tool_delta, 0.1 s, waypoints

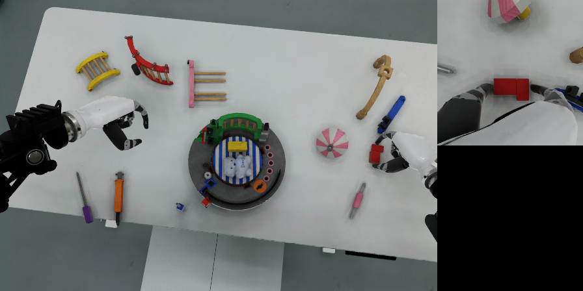R 385 798 219, -48 86 13, 20 -4 98, 51, tips -26 125 205, -31 190 213, -39 127 163, -60 130 156, -82 134 150. L -177 684 235, 60 75 -30, 28 15 95, 30, tips 28 114 189, 30 180 200, 37 127 148, 58 132 142, 80 136 135. Camera 773, -1 96 29, 100 1 0

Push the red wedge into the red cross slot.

R500500501500501500497m500500500 L500500500500500500505t500501500i500499500m500500500
